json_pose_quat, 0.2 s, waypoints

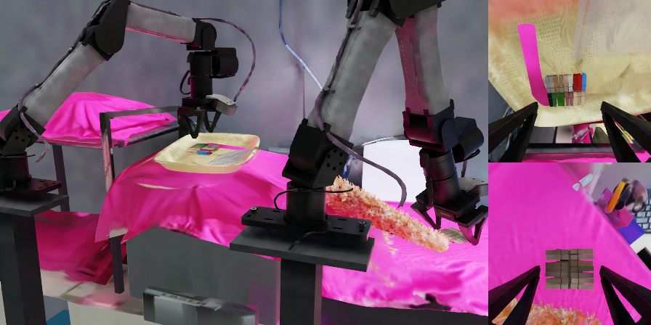R 286 -547 239, 30 -28 -91, -67 -75 0, 84. L 394 68 391, 0 0 -100, -100 0 0, 88. Camera -684 -475 591, 90 36 -23, 37 -93 0
{"right": {"position": [0.286, -0.547, 0.239], "rotation": [0.077, 0.914, -0.347, 0.196], "gripper": 0.084}, "left": {"position": [0.394, 0.068, 0.391], "rotation": [0.000, 0.706, -0.708, 0.001], "gripper": 0.088}}

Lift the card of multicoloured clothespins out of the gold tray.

{"right": {"position": [0.286, -0.547, 0.248], "rotation": [0.077, 0.914, -0.347, 0.197], "gripper": 0.090}, "left": {"position": [0.394, 0.069, 0.391], "rotation": [0.000, 0.707, -0.707, 0.000], "gripper": 0.089}}
